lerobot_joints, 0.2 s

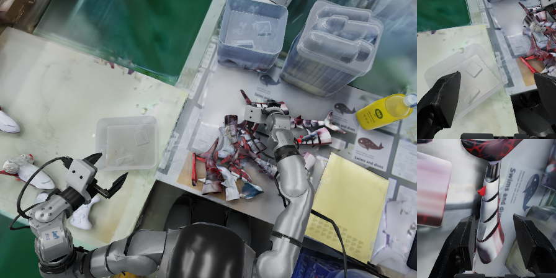R joints -90 -29 102 53 30 15 29, 461 -125 37, 57 5 -82, 82 8 57, 41. L joints 39 66 106 -36 -63 86 -59, 161 276 231, 74 -34 -58, -38 -92 4, 80. Camera 149 39 858, 20 2 -98, 19 -98 2
{"right_j1.pos": -89.7, "right_j2.pos": -29.3, "right_j3.pos": 101.9, "right_j4.pos": 52.8, "right_j5.pos": 29.7, "right_j6.pos": 14.6, "right_j7.pos": 29.0, "right_grip.pos": 52, "left_j1.pos": 39.0, "left_j2.pos": 65.9, "left_j3.pos": 105.6, "left_j4.pos": -35.7, "left_j5.pos": -63.3, "left_j6.pos": 85.5, "left_j7.pos": -58.9, "left_grip.pos": 100}

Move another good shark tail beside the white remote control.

{"right_j1.pos": -90.3, "right_j2.pos": -30.5, "right_j3.pos": 101.9, "right_j4.pos": 50.1, "right_j5.pos": 29.9, "right_j6.pos": 15.8, "right_j7.pos": 28.5, "right_grip.pos": 52, "left_j1.pos": 39.0, "left_j2.pos": 65.9, "left_j3.pos": 105.6, "left_j4.pos": -35.7, "left_j5.pos": -63.3, "left_j6.pos": 85.5, "left_j7.pos": -58.9, "left_grip.pos": 100}
